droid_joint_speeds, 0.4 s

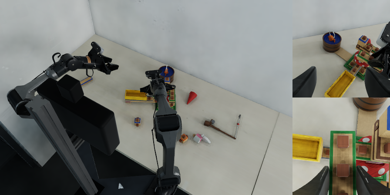R joints 39 104 -80 -4 37 5, 373 -11 168, 45 29 -84, 58 -82 2, 31. L joints -16 54 -57 -13 38 9, 280 181 348, 78 -37 -50, -39 -92 8, 57. Camera -346 -411 1176, 51 33 -79, 53 -85 -1

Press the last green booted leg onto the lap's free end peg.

[-0.04, 0.04, -0.01, 0.00, 0.01, 0.07, 1.00, 0.00, 0.00, 0.00, 0.00, 0.00, 0.00, 0.41]
